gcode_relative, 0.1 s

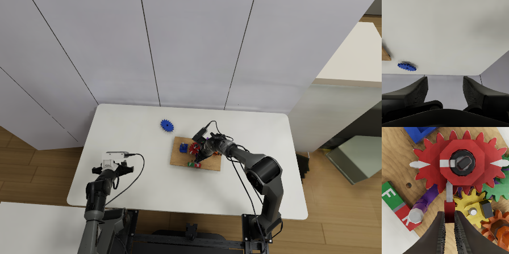R 323 -56 76, 16 17 -97, 76 -65 2, 9. L 220 325 186, 68 5 -73, -6 100 1, 54. Camera -95 6 1091, 49 0 -87, 3 -100 1

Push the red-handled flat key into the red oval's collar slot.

T1 G91 G1 X1.3 Y1.0 Z-0.1 A0.0 B0.0 C0.0 S0.0
T2 G91 G1 X0.0 Y0.0 Z0.0 A0.0 B0.0 C0.0 S53.6
